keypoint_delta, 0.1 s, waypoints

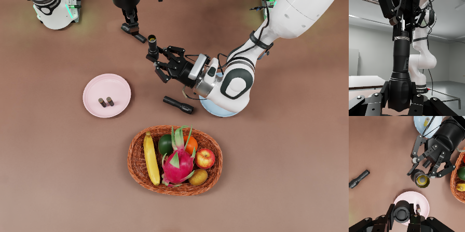R -134 673 517, -1 100 -2, 26 -2 -97, 27. L -85 777 494, -86 -28 43, 45 -1 89, 38. Camera 1050, -2 94 33, 100 2 0

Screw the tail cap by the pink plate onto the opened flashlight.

R546486478504499477496501531 L501500501481499464516499531
